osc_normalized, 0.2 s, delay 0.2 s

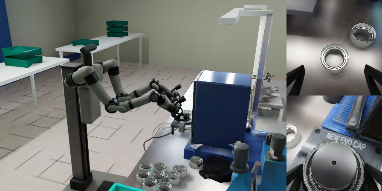R 726 -18 105, 77 27 -58, 33 -94 -1, 89. L 656 227 102, 82 6 -57, 9 -100 1, 88. Base. Camera 962 -1671 855, -28 90 -34, 95 30 0

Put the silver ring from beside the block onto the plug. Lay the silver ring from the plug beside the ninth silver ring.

[-0.091, -0.031, 0.152, -0.003, 0.009, 0.005, -0.99, 0.000, 0.000, 0.000, 0.000, 0.000, 0.000, -0.99, 0.000, 0.000, 0.000]
